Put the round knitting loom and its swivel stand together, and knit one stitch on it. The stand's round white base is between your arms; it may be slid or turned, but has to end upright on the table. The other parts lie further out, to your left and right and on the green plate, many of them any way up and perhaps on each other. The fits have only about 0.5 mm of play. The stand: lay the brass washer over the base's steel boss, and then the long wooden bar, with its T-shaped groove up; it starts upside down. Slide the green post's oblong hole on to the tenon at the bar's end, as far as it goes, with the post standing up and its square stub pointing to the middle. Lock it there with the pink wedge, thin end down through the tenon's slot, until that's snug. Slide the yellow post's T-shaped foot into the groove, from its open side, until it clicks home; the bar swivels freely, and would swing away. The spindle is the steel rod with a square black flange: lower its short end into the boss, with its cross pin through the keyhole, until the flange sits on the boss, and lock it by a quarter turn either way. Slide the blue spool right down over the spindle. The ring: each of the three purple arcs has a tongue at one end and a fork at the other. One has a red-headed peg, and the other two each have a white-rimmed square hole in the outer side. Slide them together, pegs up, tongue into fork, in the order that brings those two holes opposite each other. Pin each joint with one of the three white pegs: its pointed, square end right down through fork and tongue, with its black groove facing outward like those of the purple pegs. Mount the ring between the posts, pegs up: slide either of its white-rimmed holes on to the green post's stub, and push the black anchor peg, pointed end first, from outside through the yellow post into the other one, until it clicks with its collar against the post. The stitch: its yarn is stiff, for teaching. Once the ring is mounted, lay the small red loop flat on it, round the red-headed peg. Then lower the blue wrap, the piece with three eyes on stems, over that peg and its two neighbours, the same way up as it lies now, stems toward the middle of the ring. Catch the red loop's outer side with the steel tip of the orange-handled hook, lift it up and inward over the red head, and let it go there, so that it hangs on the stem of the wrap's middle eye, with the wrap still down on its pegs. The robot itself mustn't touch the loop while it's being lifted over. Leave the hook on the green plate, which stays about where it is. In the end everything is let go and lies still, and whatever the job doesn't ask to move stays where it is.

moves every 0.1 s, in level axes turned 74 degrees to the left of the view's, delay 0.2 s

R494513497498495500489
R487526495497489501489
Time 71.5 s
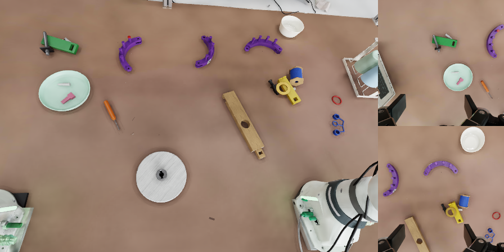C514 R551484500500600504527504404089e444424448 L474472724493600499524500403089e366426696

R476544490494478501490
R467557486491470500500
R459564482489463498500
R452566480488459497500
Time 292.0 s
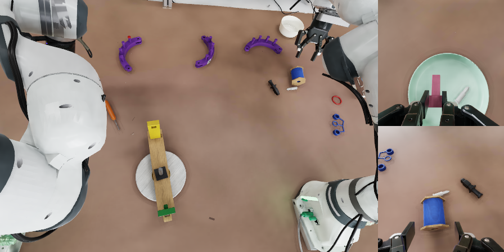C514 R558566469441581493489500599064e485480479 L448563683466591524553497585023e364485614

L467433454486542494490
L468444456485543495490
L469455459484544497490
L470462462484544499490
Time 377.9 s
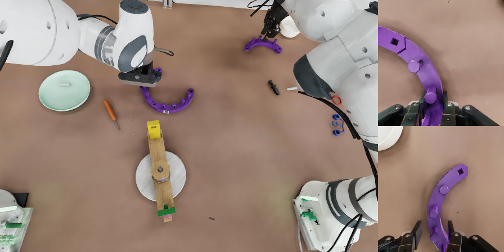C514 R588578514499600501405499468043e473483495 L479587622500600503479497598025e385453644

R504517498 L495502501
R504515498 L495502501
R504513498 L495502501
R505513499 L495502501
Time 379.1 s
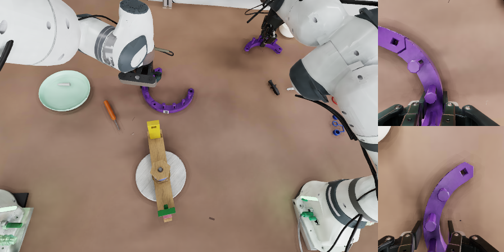C514 R588586513499600501405499468043e473487495 L479587622500600503479497598025e385453644

R503500500 L495502501
R502499499 L495502501
L495502501
L495502501
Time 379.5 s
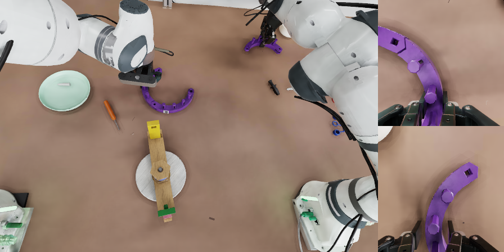C514 R589587513500600500405500467043e474488495 L479587622500600503479497598025e385453644

L495502501
R498499500 L495502501
R498500500 L495502501
R498500500 L495502501
R498500500 L495502501
R498500500 L495502501
R498500500500501500460 L495502501
R498499500500501500460 L495502501
R498499500500501500460 L495502501
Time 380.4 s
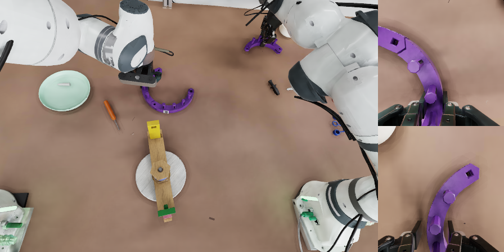C514 R589587513500600500405500467043e474489495 L479587622500600503479497598025e385453644

R498499500500500500474 L495502501
R498499500500500500476 L495502501
R498499500500500500476 L495502501
R498499500500500500476 L495502501
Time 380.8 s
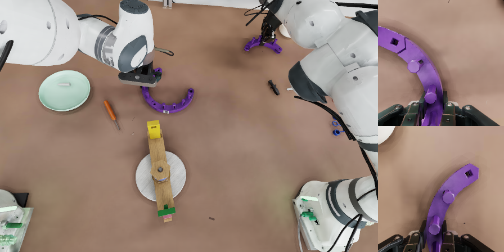C514 R589587513500600500405500468025e474489495 L479587622500600503479497598025e385453644

L495502501
L495502501
L495502501
L495502501
L495502501
L495502501
L495502501
L495502501
L495502501
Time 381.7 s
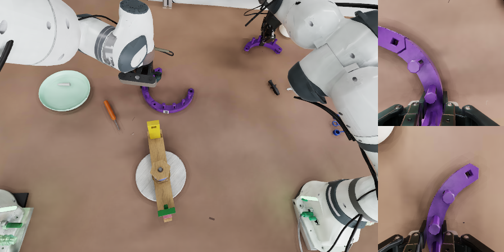C514 R589587513500600500405500468025e473489495 L479587622500600503479497598025e385453644

L495502501
L495502501
L495502501
L495502501
L495502501
L495502501
L495502501
L495502501
R501485501 L495502501500500500522
R501470501 L495502501500500500522
R485463517500503500490 L495485500500500500522
R467461532500507501490 L497467499500500500515
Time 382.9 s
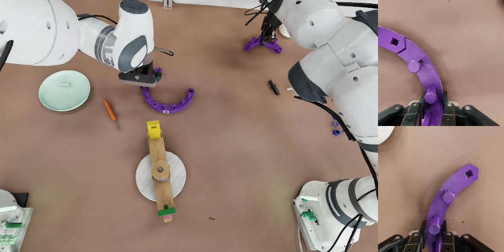C514 R589585513500600500405500468025e473487496 L479587622500600504479497598029e384453644

R449467548499511501490 L511446500499497500500
R438475558498514501490 L525426502499494499500
R434483560497515501490e446473526 L545413508498488499500
R435488557496516501490e449477522 L559410513497483499500
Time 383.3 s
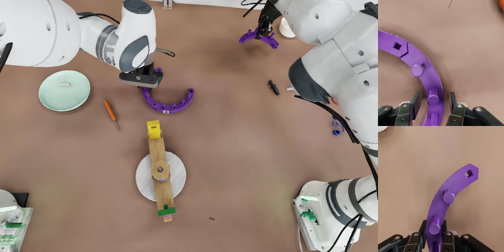C514 R582574525500600504403501474025e466481500 L479584622499600506478494597047e384452644

R440491555496517500490 L559415525497473499500
R445493555497518499490 L556423535497466498500
R448497555497518498490 L529438546498460498500
R449499555497517498490 L502450552497457498500
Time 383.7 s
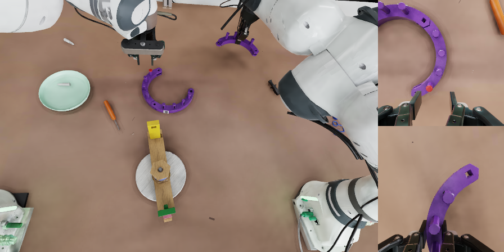C514 R560571546498600503401498490025e450475507 L493562626498600505459495591047e385450648

R450503555497517497490e467498509 L468463552497459498500
R450505556497517497490e470500508 L439467550495462498500
R451510557498516497490 L417470546494467498500
R451513558498515497490 L404473543493472498500
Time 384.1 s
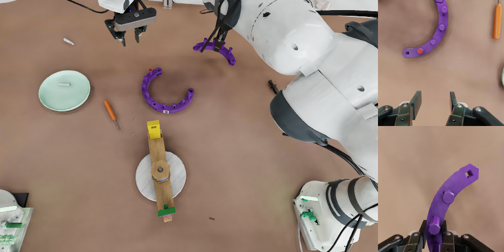C514 R540572566497600502400497508025e437474511 L496551642498600507424494565047e383446652

R457516553498513497490 L396478538491477498500
R464518550498511496490 L392483533489480498500
R481524534498507496490 L390487528488483499500
R495531521497504495490 L389489521486485499500
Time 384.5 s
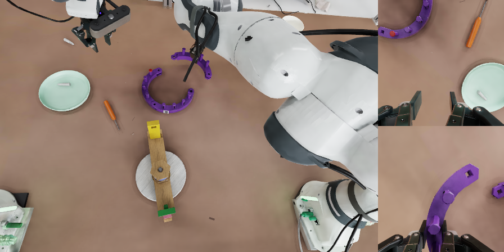C514 R523576581496600502402496521025e429474513 L479545656499599512409495541047e369432660

R508527510498502496490 L396489514484488499500
R513520507498501496490e511517504 L404487509484491498500
R514512508499501496490 L419485505486494497500
R513507510500501497490 L432484505489496497500
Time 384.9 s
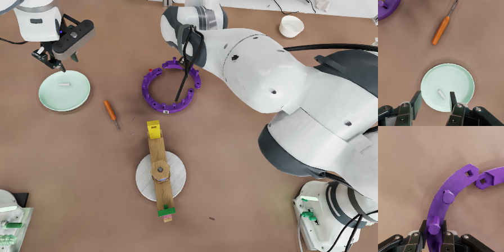C514 R513582588497600501404497526025e425478515 L452543670498599513403495522047e351421692

R513505510500501497490 L454487500491498497500
R512506509499501497490 L471491496493500497500
R512505509499501497490 L483494494495501498500
R512504509499501497490 L489496494497501498500
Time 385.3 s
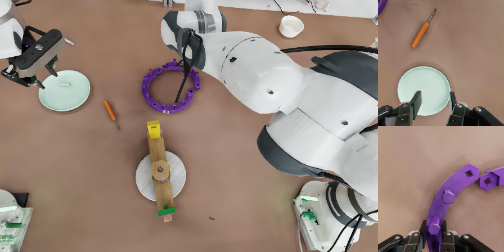C514 R514585588498600501404497527025e425479515 L432540674498600505401497516047e334424715

R513503509499500497490 L491496495498501499500
R514503508499500497490 L492496495498501499500
R513503508499500497490 L492496496497501499500
R509502507499499497490 L494496498497501499500
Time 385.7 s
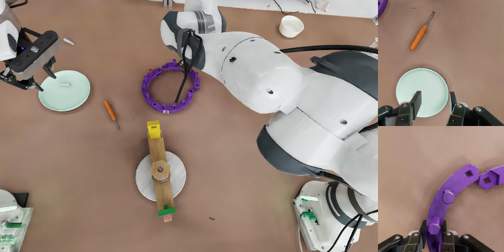C514 R514586588497600501404497528025e426480515 L430540673499600503401499515047e330425718

R504500507 L495497499497501499500
R500499505 L497498499
R498499503
R498499500
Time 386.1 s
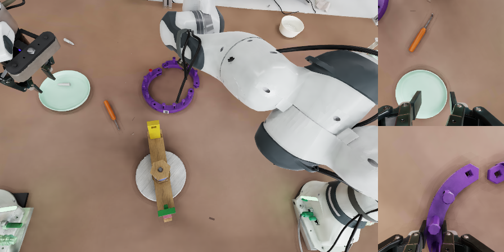C514 R517587590500600500404500527025e428482516 L428539672500600501401500516047e328426720

R498499499 L502501501
R499499498 L502502501
R499499498 L502502501
R499499498 L502502501
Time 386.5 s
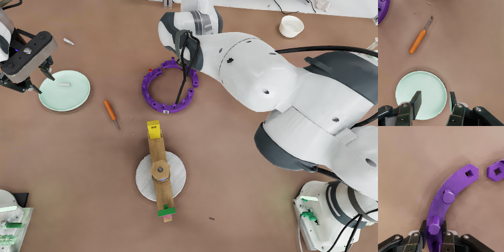C514 R517587590500600500404500527025e428482516 L427538672500600500401500516047e327427721

R499499498 L502502501
R499499498 L502502501
R499499498 L502502501
R499499498 L502502501
R499499498 L502502501
